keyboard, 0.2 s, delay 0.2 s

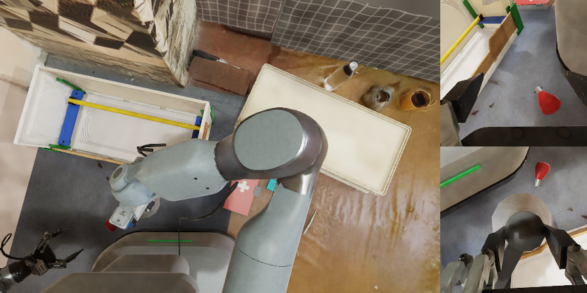R -278 819 -120, -27 92 -28, -89 -13 45, 46. L -529 897 -252, 75 49 44, 30 34 -89, 96. Camera 1137, -2 100 9, 100 2 0

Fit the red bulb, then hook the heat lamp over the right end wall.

R> x46 L> a4 f28 s8 k5 q6 j2
